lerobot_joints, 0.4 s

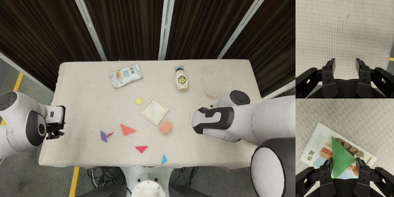R joints -2 16 -6 -151 7 167 70, 413 -322 20, -1 0 -100, -76 65 1, 46. L joints 12 -5 11 -158 2 153 59, 361 400 111, 0 0 -100, -99 -11 0, 42. Camera 183 -17 866, 40 2 -92, 1 -100 -1
{"right_j1.pos": -2.3, "right_j2.pos": 16.2, "right_j3.pos": -5.9, "right_j4.pos": -150.9, "right_j5.pos": 7.5, "right_j6.pos": 166.8, "right_j7.pos": 70.5, "right_grip.pos": 54, "left_j1.pos": 11.8, "left_j2.pos": -4.5, "left_j3.pos": 11.4, "left_j4.pos": -158.0, "left_j5.pos": 2.3, "left_j6.pos": 153.5, "left_j7.pos": 59.4, "left_grip.pos": 50}

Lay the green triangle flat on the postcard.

{"right_j1.pos": -2.6, "right_j2.pos": 16.2, "right_j3.pos": -5.8, "right_j4.pos": -150.9, "right_j5.pos": 7.6, "right_j6.pos": 166.8, "right_j7.pos": 70.3, "right_grip.pos": 73, "left_j1.pos": 11.8, "left_j2.pos": -4.5, "left_j3.pos": 11.4, "left_j4.pos": -158.0, "left_j5.pos": 2.3, "left_j6.pos": 153.5, "left_j7.pos": 59.4, "left_grip.pos": 49}
